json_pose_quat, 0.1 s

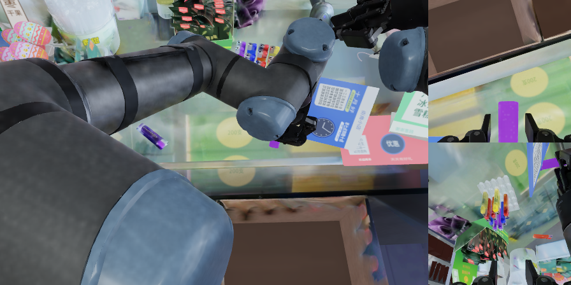R 559 -249 251, 36 61 -71, -86 50 0, 34. L 468 -171 14, 0 0 -100, 30 95 0, 40. Camera 75 -6 751, 46 -3 -89, -4 -100 1
{"right": {"position": [0.559, -0.249, 0.251], "rotation": [0.333, -0.460, 0.801, 0.189], "gripper": 0.034}, "left": {"position": [0.468, -0.171, 0.014], "rotation": [0.001, 0.154, 0.988, 0.002], "gripper": 0.040}}

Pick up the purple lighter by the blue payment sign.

{"right": {"rotation": [0.333, -0.460, 0.801, 0.190], "gripper": 0.033}, "left": {"gripper": 0.036}}
